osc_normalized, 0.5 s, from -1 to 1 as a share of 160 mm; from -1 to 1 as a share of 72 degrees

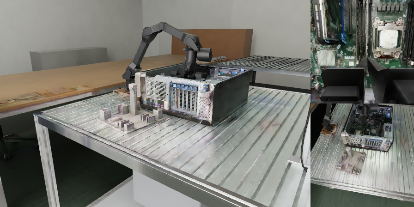R 318 232 79, 12 -17 -98, -84 -54 -1, 0. Camera 1390 -309 373, -90 31 -30, 32 95 0

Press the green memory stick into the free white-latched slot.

[-0.006, 0.013, -0.019, -0.010, 0.006, -0.008, 1.00]
